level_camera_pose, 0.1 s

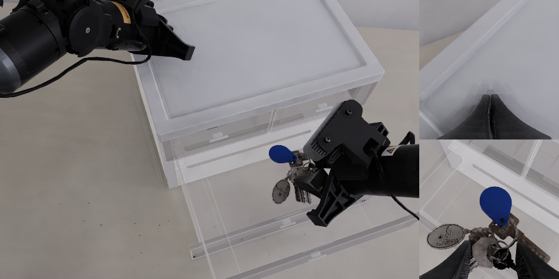R 144 515 232, -46 81 36, 62 1 78, 38. L -69 455 439, 38 70 60, 85 0 -53, 0. Camera 697, 0 88 48, 100 0 0
R536629308454581536562501578038 L483614360538570560585500447000

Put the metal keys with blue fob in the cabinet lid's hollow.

R537606311460578548578502563000 L483615359536573558585500447000
